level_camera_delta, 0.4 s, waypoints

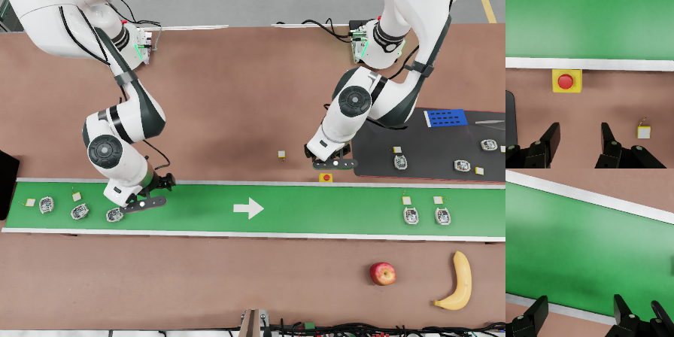R -316 920 253, -2 100 2, -97 -1 -24, 76. L 212 928 363, 0 100 2, -100 0 0, 50. Camera 1055, -1 94 33, 100 2 0

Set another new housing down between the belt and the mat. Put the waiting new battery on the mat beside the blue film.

R435498468498494498501 L445521531498498501499
